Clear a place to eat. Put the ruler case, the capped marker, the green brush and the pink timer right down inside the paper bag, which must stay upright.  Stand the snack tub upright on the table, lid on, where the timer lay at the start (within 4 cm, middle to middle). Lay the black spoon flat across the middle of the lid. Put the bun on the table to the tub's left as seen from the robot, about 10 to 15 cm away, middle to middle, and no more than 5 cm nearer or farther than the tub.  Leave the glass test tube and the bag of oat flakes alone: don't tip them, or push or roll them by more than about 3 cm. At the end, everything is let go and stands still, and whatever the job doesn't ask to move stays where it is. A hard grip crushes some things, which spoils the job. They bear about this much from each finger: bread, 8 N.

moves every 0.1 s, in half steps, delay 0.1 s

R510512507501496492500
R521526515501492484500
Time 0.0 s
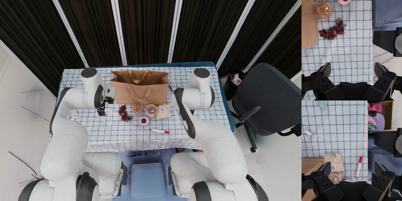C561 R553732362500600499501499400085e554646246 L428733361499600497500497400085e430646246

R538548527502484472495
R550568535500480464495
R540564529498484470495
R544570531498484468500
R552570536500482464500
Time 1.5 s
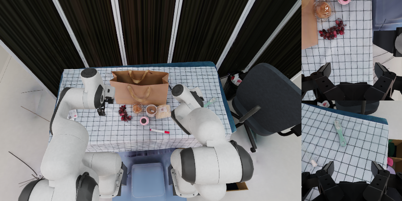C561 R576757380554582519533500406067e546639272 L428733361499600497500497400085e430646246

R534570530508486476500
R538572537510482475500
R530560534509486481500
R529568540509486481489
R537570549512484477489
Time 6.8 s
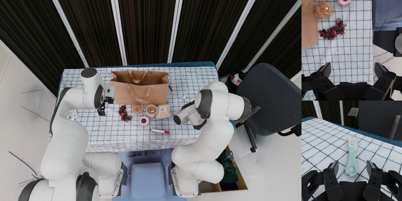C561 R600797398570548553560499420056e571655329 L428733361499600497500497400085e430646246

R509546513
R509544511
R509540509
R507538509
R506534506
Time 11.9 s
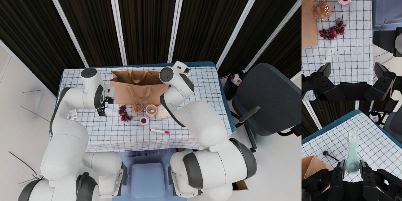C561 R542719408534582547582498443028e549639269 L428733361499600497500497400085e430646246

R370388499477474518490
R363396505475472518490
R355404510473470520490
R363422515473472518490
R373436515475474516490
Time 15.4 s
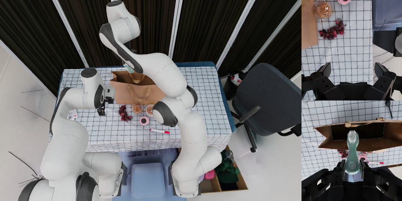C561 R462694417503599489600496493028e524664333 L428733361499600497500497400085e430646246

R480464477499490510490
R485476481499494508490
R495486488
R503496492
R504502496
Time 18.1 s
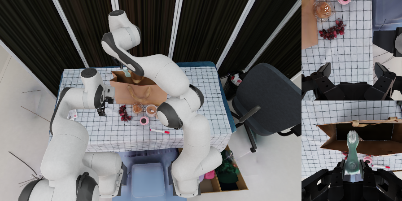C561 R459708417499599489600501496028e529658328 L428733361499600497500497400085e430646246

R504584500
R504584502
R502586504
R500580504
R498582504
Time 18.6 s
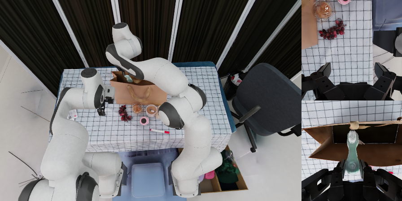C561 R460725418499599489600500496028e531657328 L428733361499600497500497400085e430646246

R496584506
R493582508
R491588507
R487592509
R485592511
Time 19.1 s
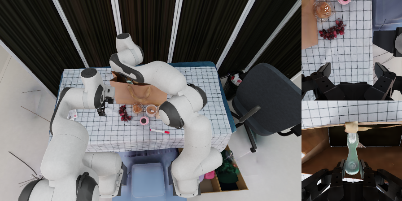C561 R461741418499599489600500495028e531658329 L428733361499600497500497400085e430646246

R485594509
R485592509
R487584509502494498490
R487560509502494498490
R487550509502494498490
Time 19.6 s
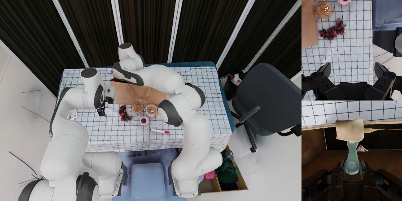C561 R461757418498599488600501494028e530660332 L428733361499600497500497400085e430646246

R485540509502494498490
R485538509504494498490
R485536509504494498490
R487534509504492496490
R487532511504492496490
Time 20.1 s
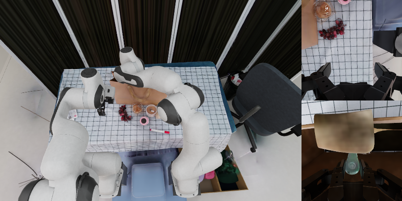C561 R461763418498599488600501494028e530662333 L428733361499600497500497400085e430646246

R487526511504492496490
R485526513504494496490
R485526513504494496490
R485522513504494496490
R485520513504492496490
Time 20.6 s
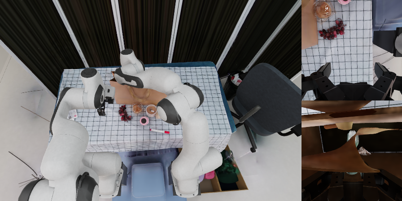C561 R461766417498599487600502494028e530662334 L428733361499600497500497400085e430646246

R487518513504492496490
R487514513504492496490
R487512513504494496490
R485512513504494496517
R485510513504494496517
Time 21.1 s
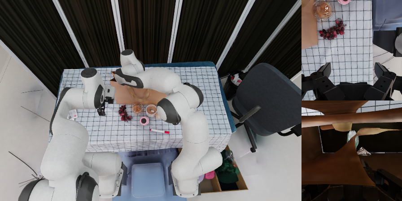C561 R461767417498599487600502494028e529663335 L428733361499600497500497400085e430646246

R485510513504494496517
R485510511504494496511
R483506509
R485504507
R492500505
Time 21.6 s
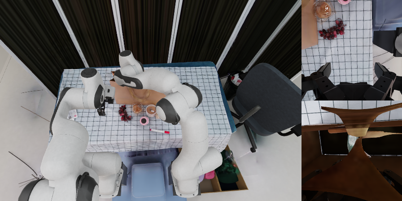C561 R460768418500599489600500498044e528664335 L428733361499600497500497400085e430646246

R498498504
R502496500
R504496498
R504498496
R504498494
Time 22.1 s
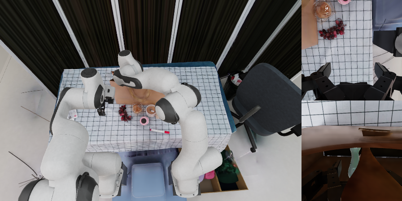C561 R459768420499599490600500498044e528665336 L428733361499600497500497400085e430646246

R504498494
R504498494
R504498496
R502498498
R502498498
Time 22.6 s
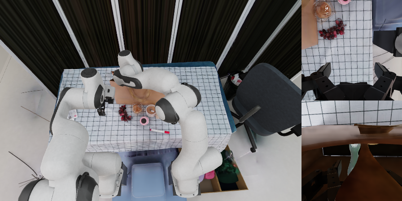C561 R459768419500599489600500497044e528664336 L428733361499600497500497400085e430646246

R502498498
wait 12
R502468498 L492504501500494496500
R502440498 L486510503500490494500
R500432500 L484512503501488492500
R498416502 L480518505501482490500
R496412504 L478522507501480488500
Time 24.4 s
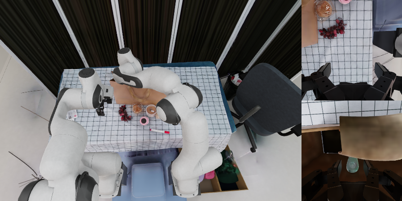C561 R460760418501599490600499498044e529662333 L425734361501600497503497400085e430646246

R494408504 L475526508501476484500
R492428503 L481526509501480486500
R490428503 L479528511501476484500
R488424503496500506500 L477532512503472484500
R486416503496500506500 L471536514503470482500
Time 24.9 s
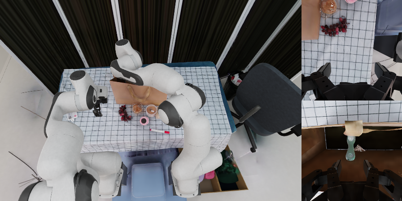C561 R461744418503600491600497498044e530658330 L421736362508600499515498401085e430645246

R484430505496500506500 L475532512501474484500
R488426501497500508500 L475532512501474482500
R492422499495500508500 L473532514503472482500
R496414496495500508500 L469534516503468482500
R492430497495500508500 L475530512503474486500
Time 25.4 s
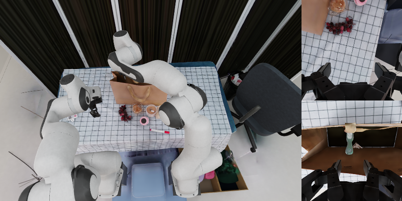C561 R463729419504600491600496497044e531656327 L415740363517598504530499404085e430645248

R515450489497500508500 L473532512503474484500
R538470478497498510500 L471532514505472484500
R560482468495498510500 L467534514505468482500
R552490469495498510500 L473530512503474486500
R558496466497498510500 L471532512505474486500
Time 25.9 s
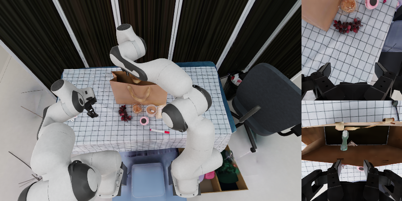C561 R471721417504600491600496496044e535652322 L409744364524596511544499410085e429644250

R561504464501498510500 L471532514507472484500
R567510460501496510500 L465534514507470484500
R554510468501496510500 L471532510505476486500
R560508466501498510500 L469532510505476486500
R564506468503498510500 L467532512507474486500
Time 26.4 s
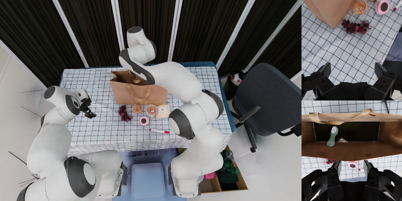C561 R485722411505600491600495496044e541645312 L404748365530594519557499418085e428643251

R572506467503498512500 L461536511509472487500
R556504472503498512500 L467532508507478488500
R560502472503498512500 L465534508509478491500
R562502470503498512500 L463534510511478489500
R568504469505498512500 L459536509513474489500
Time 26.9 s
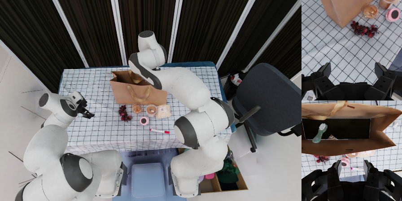C561 R499722406505600492600495496044e545641302 L398751367533590529569499428085e426643253

R554502476505498512500 L466534506509480491500
R556502474505498512500 L465534508509480493500
R560502474505498512500 L465534510511478493500
R568502473505498512500 L461536513513476491500
R554500478505498512500 L469534510509482493500
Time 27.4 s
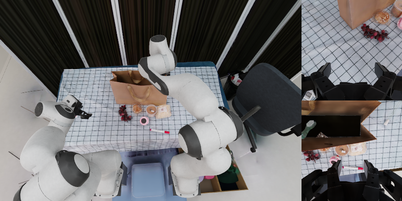C561 R514724400506600493600494496044e548639292 L392755368533585541580499439085e423642255

R556500478505498514500 L469536508509480493500
R556500476507496515500 L467536510510478495500
R566500474507496515500 L463538512512476495500e475492542
R551500479507498513500 L469536508508482497500e479492541
R553498480507498513500 L468538506506480496500
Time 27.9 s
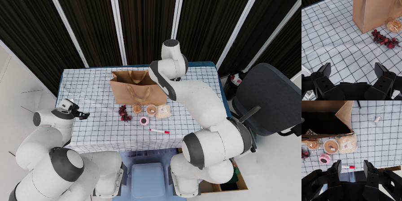C561 R529724395505600494600494496044e550638283 L386758369530579553587499451085e419642257

R556498478507498513500 L463538508508478497500
R566500476507496513500 L459538509510476497500
R553500484507498513500 L466534506506482498500
R557500484509498511500 L462534505506480498500
R561498482509496511500 L457534509510476499500
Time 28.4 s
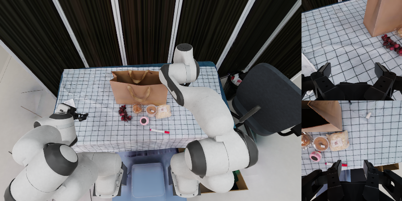C561 R542725389504600495600496495044e552638275 L381763370525574563593498464085e414642261

R571498481509496509500 L449536513512474499500
R555496488509496509500 L459530509506482500500e482492559
R557496488510496507500 L449534513508476501500e487490577
R557498488510496505500 L437538514512468501500
R542498495510496505500 L427548515516462501500
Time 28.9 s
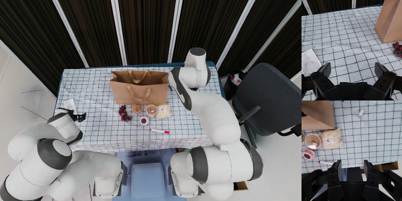C561 R554726384502600496600498495044e553639269 L374766371515565574598497482085e410642267

R526496502508496505500 L421554515518460503500
R509494509508494505500 L415554516518458507500
R501494512508494503500 L411556516515458509500
R499494514508494503500 L411560514515458511500
R499494514508494503500 L411564514513458511500
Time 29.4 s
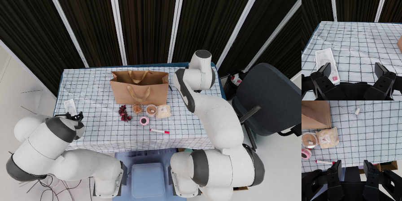C561 R557726383501600497600499495044e554639267 L363772374493550586599495511085e412641288

R499494510506496502500 L413572514511460513500
R500496506 L423576513509464515500
L437574512505472512500
R496500500 L449570511501480510500
R494500500 L457560511500486506500
